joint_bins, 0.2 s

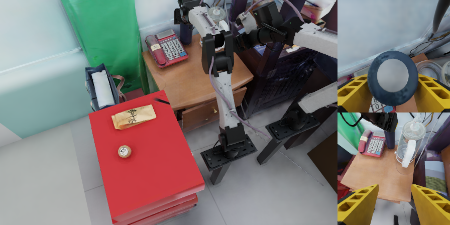R joints 17 72 59 -32 3 2, 347 -49 216, 69 17 -70, 24 -97 0, 63. L joints -6 139 132 -40 12 12, 626 53 161, 65 -27 -71, -38 -92 0, 63. Camera -241 468 916, 48 -16 -86, -38 -92 -4

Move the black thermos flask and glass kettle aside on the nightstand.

128 128 128 128 128 128 173 128 128 127 129 129 128 155
